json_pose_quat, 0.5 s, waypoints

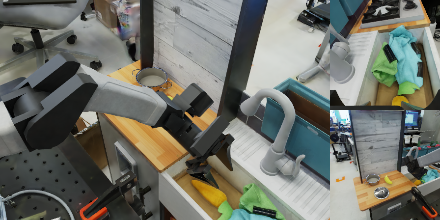R 593 -142 -5, 26 -83 -50, -96 -16 -23, 54. Camera 238 -378 626, 43 56 -71, 79 -61 0
{"arm": {"position": [0.593, -0.142, -0.005], "rotation": [0.238, 0.623, -0.601, 0.441], "gripper": 0.054}}

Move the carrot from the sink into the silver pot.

{"arm": {"position": [0.584, -0.151, -0.041], "rotation": [0.259, 0.629, -0.591, 0.434], "gripper": 0.055}}
